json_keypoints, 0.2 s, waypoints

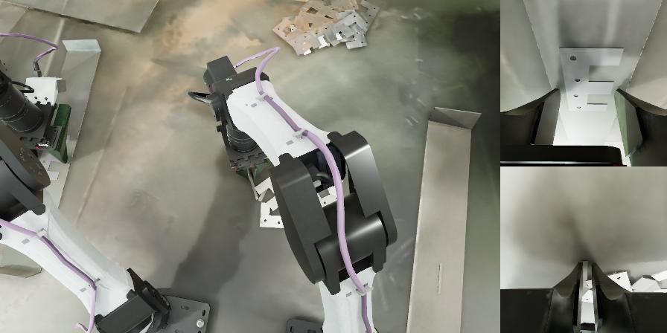R 296 44 13, 0 -2 -100, 44 -90 2, 10. L 261 465 15, -1 0 -100, 8 -100 0, 60. Camera 67 4 696, 33 6 -94, 17 -99 0
{"right": {"points": [296.1, 45.8, 132.6, 289.1, 56.8, 12.4, 302.1, 30.3, 12.8]}, "left": {"points": [261.2, 465.2, 134.9, 263.7, 424.9, 15.1, 257.4, 504.6, 14.8]}}

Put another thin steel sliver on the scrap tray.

{"right": {"points": [295.3, 45.0, 127.5, 288.1, 52.0, 7.5, 296.9, 34.1, 7.6]}, "left": {"points": [261.2, 465.2, 134.9, 263.8, 424.7, 15.1, 257.4, 504.8, 14.8]}}
